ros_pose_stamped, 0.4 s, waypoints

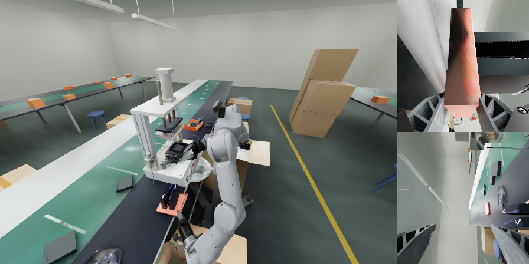R 237 104 279, 47 88 0, 0 0 -100, 66. L 205 322 14, 73 -69 1, -1 1 100, 29. Camera -40 693 857, 26 -81 -52, -95 -30 0
right_pose: {position: {x: 0.2370, y: 0.1038, z: 0.2794}, orientation: {x: -0.686, y: 0.172, z: -0.173, w: 0.685}}
right_gripper: {position: 0.0660}
left_pose: {position: {x: 0.2052, y: 0.3217, z: 0.0142}, orientation: {x: 0.646, y: 0.278, z: 0.282, w: 0.653}}
left_gripper: {position: 0.0286}

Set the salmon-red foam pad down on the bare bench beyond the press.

right_pose: {position: {x: 0.2370, y: 0.1038, z: 0.2792}, orientation: {x: -0.686, y: 0.173, z: -0.174, w: 0.685}}
right_gripper: {position: 0.0664}
left_pose: {position: {x: 0.2045, y: 0.3224, z: 0.0120}, orientation: {x: 0.648, y: 0.279, z: 0.282, w: 0.650}}
left_gripper: {position: 0.0501}
